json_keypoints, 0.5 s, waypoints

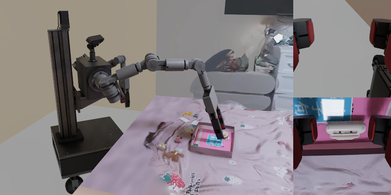R 675 -770 42, 30 -19 -93, 67 74 7, 101. L 465 425 -160, 2 -1 -100, -3 -100 1, 106. Base. Head -52 38. Camera -405 -2050 859, 38 86 -34, 91 -41 0
{"right": {"points": [638.4, -746.9, 153.9, 634.0, -814.7, 37.8, 715.6, -725.2, 46.0]}, "left": {"points": [462.7, 426.4, -39.8, 463.2, 361.7, -159.0, 466.7, 487.7, -160.6]}, "base": [0.0, 0.0, 0.000], "head": [-0.909, 0.662]}

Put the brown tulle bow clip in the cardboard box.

{"right": {"points": [637.0, -744.8, 218.0, 637.2, -817.3, 103.5, 721.2, -724.0, 113.9]}, "left": {"points": [462.5, 426.4, -39.8, 463.1, 361.8, -158.9, 466.5, 487.7, -160.6]}, "head": [-0.907, 0.662]}
